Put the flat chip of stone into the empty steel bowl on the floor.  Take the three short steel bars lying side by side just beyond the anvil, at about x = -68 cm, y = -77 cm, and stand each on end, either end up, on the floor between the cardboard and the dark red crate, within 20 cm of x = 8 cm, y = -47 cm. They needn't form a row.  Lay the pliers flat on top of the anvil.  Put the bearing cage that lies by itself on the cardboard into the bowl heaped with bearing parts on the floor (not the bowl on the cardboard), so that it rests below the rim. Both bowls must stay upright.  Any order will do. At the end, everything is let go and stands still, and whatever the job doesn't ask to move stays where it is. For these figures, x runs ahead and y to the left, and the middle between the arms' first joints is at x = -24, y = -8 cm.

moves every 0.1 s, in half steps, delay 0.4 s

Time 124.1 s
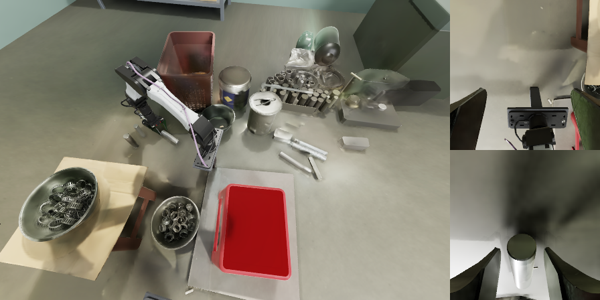C561 R410702389510599492559501581043 L379580191455589512525499597087

R560498457483498474500
R551498464485498480500
R550498465485500480500
R546498468487500481500
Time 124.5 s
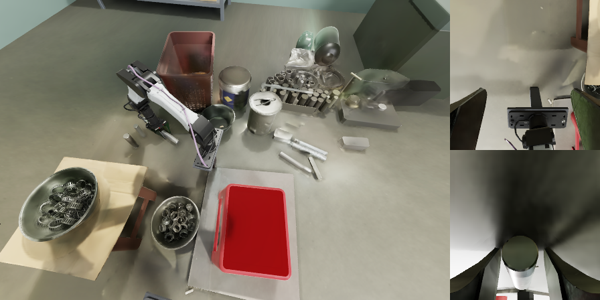C561 R415706385518597487559500581043 L379580191455589512525499597087

R538498475489500485500
R524496484492500490500
R512496492
R502496499
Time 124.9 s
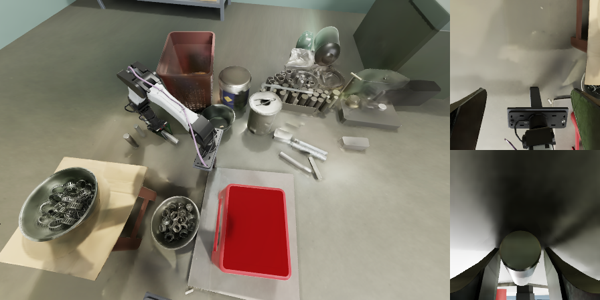C561 R418706383523596484558500581043 L379580191455589512525499597087

R498496501
R495496504
R495498504
R495498504
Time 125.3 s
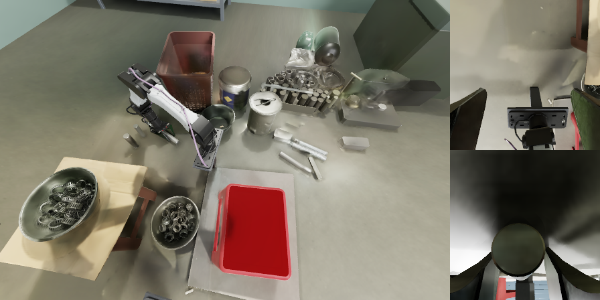C561 R423706380528594480558499581043 L379580191455589512525499597087

R495498504
R495498504
R495498504
R495498504
R495498504
R493496504
R490492508500500500500
R483500512
R476508516
R486518509
R502522499497500499500
R508516493
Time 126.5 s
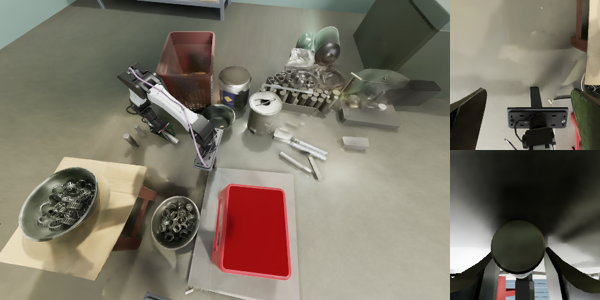C561 R422705380529594480558500581043 L379580191455589512525499597087

R507514496
R505512496499500498468
R504512494499500498468
R506512494499500498481
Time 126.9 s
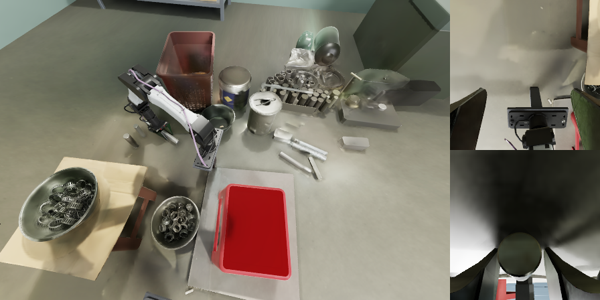C561 R419706382527594481558500582043 L379580191455589512525499597087

R507512496499500498485
R508504493497500499485
R510494492497500497485
R512468492
